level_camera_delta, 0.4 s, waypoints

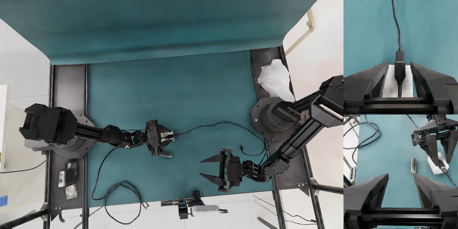R 114 821 -25, -91 40 7, 8 -1 100, 38. L -17 949 111, 81 56 17, 21 0 -98, 32. Camera 1007, -1 98 22, 100 1 0

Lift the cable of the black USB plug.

R500500500500500500501 L463462495501500491505
